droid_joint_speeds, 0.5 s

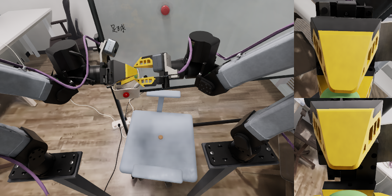R joints 37 76 22 53 -53 -45, 179 -10 1143, 0 100 -1, 72 0 70, 31. L joints -38 78 25 51 53 -45, 181 2 1141, -1 -100 -2, -68 -1 73, 66. Camera -166 -35 1418, 66 1 -75, -5 -100 -6

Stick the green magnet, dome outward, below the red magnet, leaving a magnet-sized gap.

[0.00, 0.00, 0.00, 0.00, 0.00, 0.00, 0.75, 0.00, 0.00, -0.01, 0.01, -0.01, 0.00, 0.28]
